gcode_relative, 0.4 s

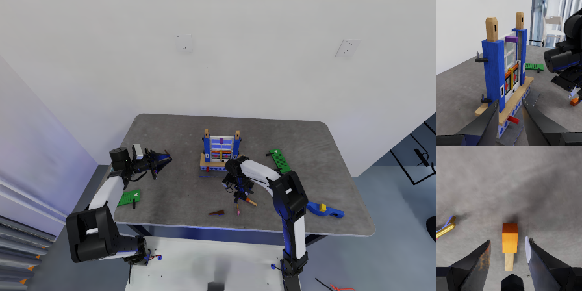R 280 -131 35, -13 -23 -96, 87 -49 0, 33. L 342 229 243, 49 -86 -14, -87 -49 1, 22. Camera -105 -5 890, 64 3 -77, 5 -100 1

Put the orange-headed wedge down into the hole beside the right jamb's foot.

T1 G91 G1 X-1.9 Y-2.4 Z-9.8 A0.0 B0.0 C0.0 S33.6
T2 G91 G1 X0.0 Y0.0 Z0.0 A0.0 B0.0 C0.0 S23.2
